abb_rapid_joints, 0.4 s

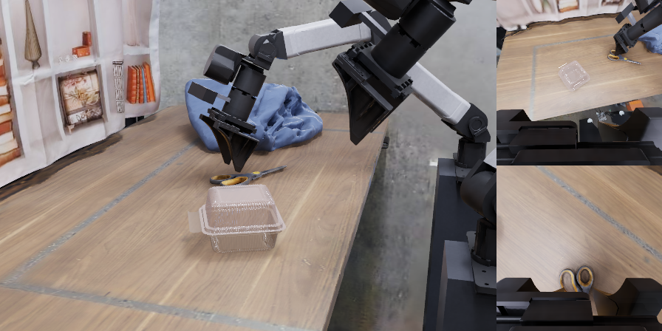R joints 25 143 132 -54 -6 -13, 495 -10 46, 35 28 -89, 63 -78 0, 58. L joints 24 55 64 -66 22 29, 201 292 206, 63 -13 -77, -20 -98 1, 74. Camera 139 1160 419, 26 -92 -30, -96 -27 -1
T_ROB_R: MoveAbsJ [25.2,142.9,132.2,-53.5,-5.9,-12.6], vmax, fine, tool0;
T_ROB_R: g_MoveTo 57.7;
T_ROB_L: MoveAbsJ [24.1,54.9,64.5,-65.7,22.0,28.6], vmax, fine, tool0;
T_ROB_L: g_MoveTo 73.7;

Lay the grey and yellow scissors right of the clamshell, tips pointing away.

T_ROB_R: MoveAbsJ [24.2,143.1,132.8,-53.7,-5.5,-11.6], vmax, fine, tool0;
T_ROB_L: g_MoveTo 74.0;
